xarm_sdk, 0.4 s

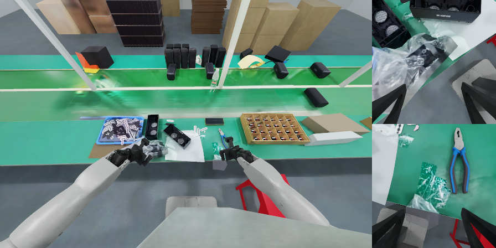R 440 -222 113, 47 13 -88, 26 -96 0, 89. L 405 308 165, 39 -28 -87, -59 -81 0, 89. Base. Head 0 58. Camera 161 59 904, 54 0 -84, 0 -100 0
right.set_servo_cartesian([439.6, -221.6, 112.7, -179.9, -28.9, 15.2])
right.set_gripper_position(841)
left.set_servo_cartesian([405.4, 308.3, 164.9, -179.9, -29.0, -35.9])
left.set_gripper_position(841)
base.move(0.0, 0.0, 0.0)
head.move(0.0, 57.7)

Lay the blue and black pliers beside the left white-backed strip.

right.set_servo_cartesian([439.6, -221.5, 112.6, -179.8, -29.0, 15.2])
right.set_gripper_position(847)
left.set_servo_cartesian([405.5, 308.4, 165.0, -179.9, -29.0, -35.9])
base.move(19.9, -2.8, -0.1)
